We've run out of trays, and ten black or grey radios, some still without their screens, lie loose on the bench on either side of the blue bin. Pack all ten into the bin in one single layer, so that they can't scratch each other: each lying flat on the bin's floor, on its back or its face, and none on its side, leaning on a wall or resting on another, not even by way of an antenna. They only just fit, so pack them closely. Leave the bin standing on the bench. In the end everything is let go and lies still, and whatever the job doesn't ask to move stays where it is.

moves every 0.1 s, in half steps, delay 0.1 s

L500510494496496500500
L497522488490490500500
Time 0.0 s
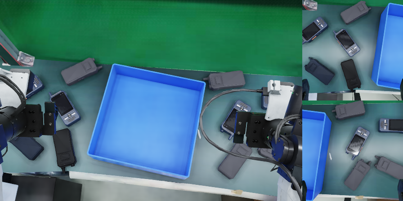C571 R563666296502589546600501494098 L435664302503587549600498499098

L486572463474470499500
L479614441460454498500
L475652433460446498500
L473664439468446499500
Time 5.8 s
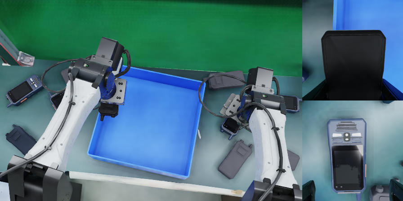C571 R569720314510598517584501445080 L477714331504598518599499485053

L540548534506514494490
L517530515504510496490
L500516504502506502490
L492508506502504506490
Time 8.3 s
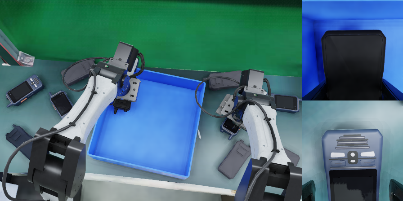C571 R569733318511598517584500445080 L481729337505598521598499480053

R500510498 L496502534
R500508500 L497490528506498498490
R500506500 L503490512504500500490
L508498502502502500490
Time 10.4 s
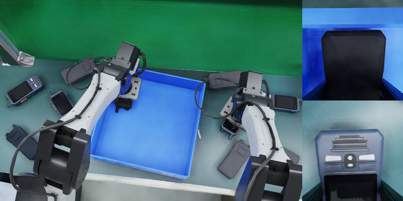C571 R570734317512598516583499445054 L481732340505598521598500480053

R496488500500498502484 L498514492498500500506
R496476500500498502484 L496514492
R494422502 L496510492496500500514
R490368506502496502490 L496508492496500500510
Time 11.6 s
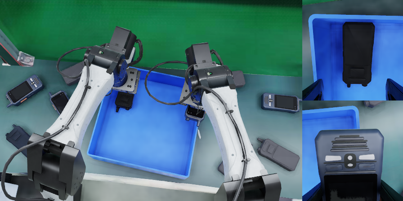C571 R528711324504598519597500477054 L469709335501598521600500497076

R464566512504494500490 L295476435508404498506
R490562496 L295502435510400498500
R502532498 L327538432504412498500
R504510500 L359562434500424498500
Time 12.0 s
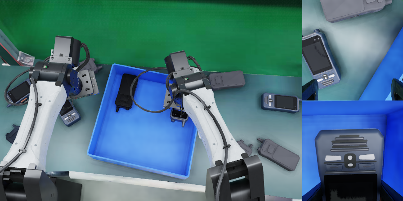C571 R525721324504598518598499479054 L440710328491597523592499539078

R502494504 L426560451494450498500
R502490504 L472548463490472498500
R502490506 L495522480494486498500
R502490506 L497516484496490498500
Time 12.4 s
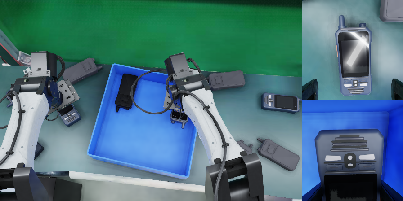C571 R525722324504598517598499479054 L431718323488597519583500556078

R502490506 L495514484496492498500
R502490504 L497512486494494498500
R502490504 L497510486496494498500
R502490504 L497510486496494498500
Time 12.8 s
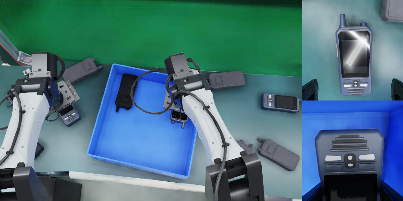C571 R525722324504598518598499479054 L431718323488597519582500557078

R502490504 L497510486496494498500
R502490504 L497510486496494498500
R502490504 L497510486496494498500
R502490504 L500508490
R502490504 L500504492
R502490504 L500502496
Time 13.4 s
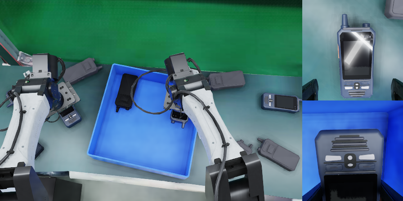C571 R525722324505598518598499479054 L431719322488598517581500558078

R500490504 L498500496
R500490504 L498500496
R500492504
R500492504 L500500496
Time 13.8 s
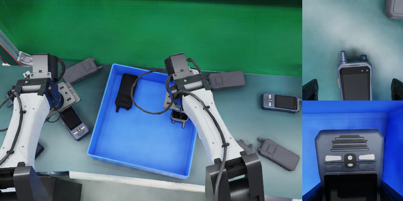C571 R525722324505598518598499479054 L431719322488598517581500558078

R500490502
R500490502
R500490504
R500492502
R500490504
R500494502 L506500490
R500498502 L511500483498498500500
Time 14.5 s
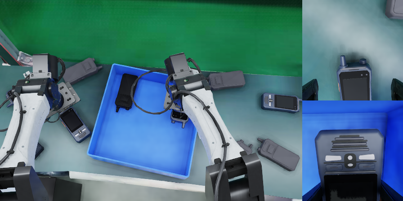C571 R525722324505598518598499479054 L431720321488598517581500558078

R502514500 L532498460500494500492
R504532496 L549494444502490502492
R506538502500500502490 L552510450506490502493
R507536514500502504490 L538528466508490502500
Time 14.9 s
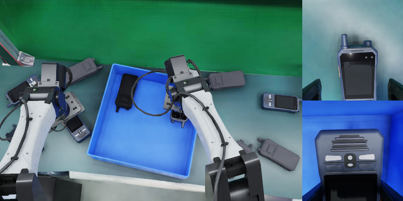C571 R525726326504598522598501479054 L439724312488598514579501561069

R509528526500502506490 L517548483506492502500
R511526530498502506490 L506552492504494502500
R513522523496502506490 L502534502504496504500
R507514520498500504490 L500522502
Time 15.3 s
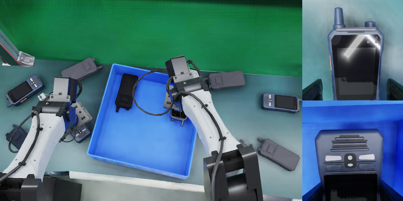C571 R526730328504598520597501477054 L440731310487598515577500563069

R498508508498496502490 L500516504
R494510500498494498490 L500514504
R496508500498494498490 L502512504
R500508500 L502510502
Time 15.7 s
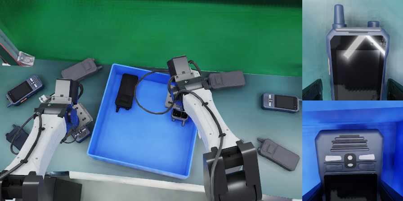C571 R527731328504598520597500477054 L440733310487598515577500564069

R498508500 L502508504
R498508500 L500506504
R498508500 L502504504
R498508500 L502504504
R498508500 L502504504
R498508500 L502504504
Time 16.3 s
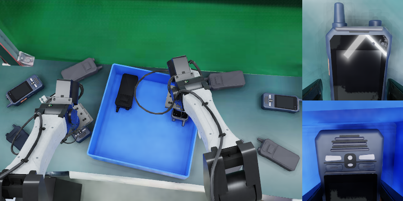C571 R527731328505598520597500478054 L440733310487598515577501564069

R498504502 L502504504
L500504504
hold
R498498502
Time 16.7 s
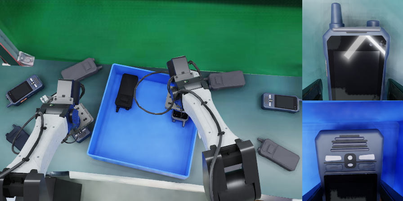C571 R527732328505598519598499479054 L440734310486598515577501564069

R498498502
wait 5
R500502502 L500500500502502500469
R500508502 L500498500502502500469
R500514500 L500500496500500500485
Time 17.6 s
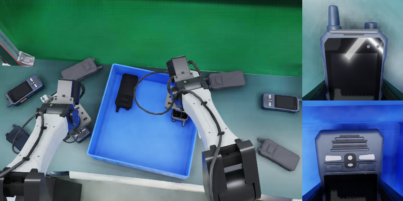C571 R526732328504598520598500479054 L440734311486598516577501564053

R502520496 L500500496500500500485
R504520492 L500488496500500500485
R504518490 L500476496
R504516490496500500514 L500422498
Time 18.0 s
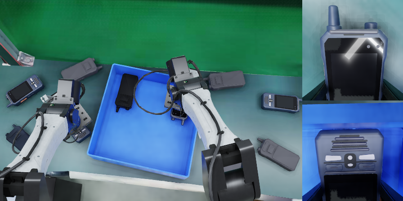C571 R526733329504598521598500479054 L440734311486598516577501564053

R504514490496500500510 L500368500
R503486488494500498506 L509322526514504499490
R505458486494500498500 L518300547524508497490
R504404492 L560346549522528497490
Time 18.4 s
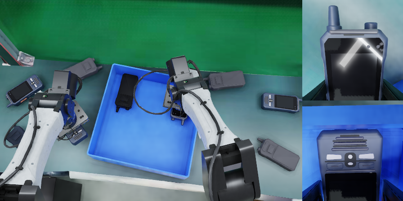C571 R526730327505598517598498479063 L442711310486598510579505561053

R504356502 L598398550518544497490
R521356485510508504500 L640444548510564498490
R539374468514516503500 L658472551504574498490
R574422420508528502515 L671506556504580496490
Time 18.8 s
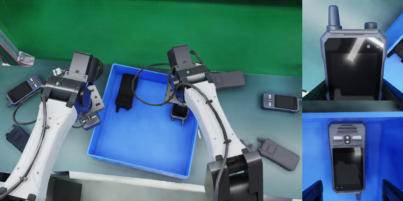C571 R528711324505598519598499478067 L465704318491598519595503532053

R603462389504538502515 L675524558506584494490
R630486360502550504508 L667544556508578492490
R634490356506554506500 L659554553508574490490
R626518360508554508500 L612542531502554490490
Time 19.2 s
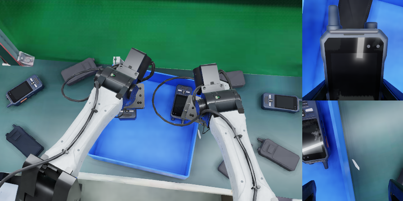C571 R546708305508598519591500459078 L490715326500598521600501496053

R618548362510552510500 L573526517499538488490
R591566382502540508500 L534504504500522492490
R564564401496528506500 L512498501502512494490
R527548441490510502500 L500494504502506500490
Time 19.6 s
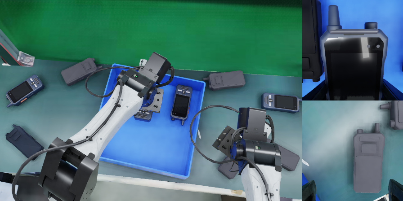C571 R564716284513597520577503437078 L497721326504598519598499482053

R508538464486500501500 L492494506504502502490
R499522482490496500500 L492492504
R501518484492498500500 L494492504
R501516484494500500500 L496490504
